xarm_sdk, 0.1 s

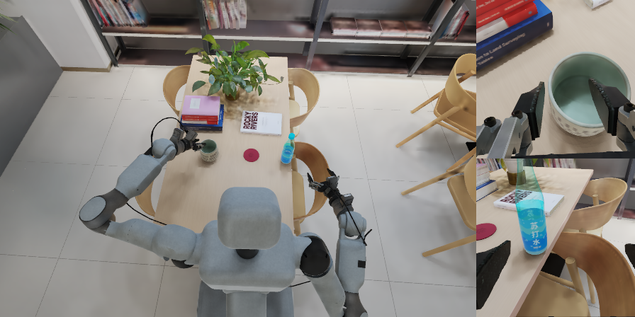R 419 -325 166, 92 28 -27, 28 -96 -2, 100. L 592 251 125, 59 -38 -71, -53 -85 1, 41. Camera -186 9 1271, 51 3 -86, 4 -100 -2
right.set_servo_cartesian([418.8, -325.2, 165.7, -175.5, -74.3, 12.2])
right.set_gripper_position(850)
left.set_servo_cartesian([592.4, 250.7, 124.5, 179.3, -44.8, -31.3])
left.set_gripper_position(344)

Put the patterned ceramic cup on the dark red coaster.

left.set_servo_cartesian([595.0, 268.8, 120.7, 182.7, -39.9, -31.5])
left.set_gripper_position(340)
